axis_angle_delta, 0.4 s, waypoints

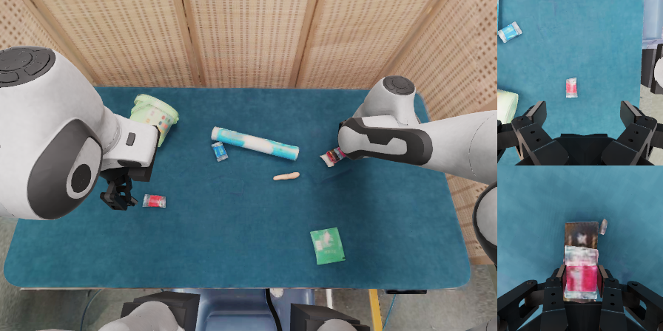R 584 -293 39, -1 0 -100, -82 -57 1, 34. L 324 257 310, -3 0 -100, -100 -2 3, 85. Camera 166 16 846, 37 2 -93, 9 -100 2

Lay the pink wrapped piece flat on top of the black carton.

right position: 0.0 0.0 0.4; rotation: 0.05 -0.02 1.00 0.4; gripper: 6.0
left position: 3.5 -2.2 -4.1; rotation: -0.12 0.04 -0.99 12.8; gripper: 5.6
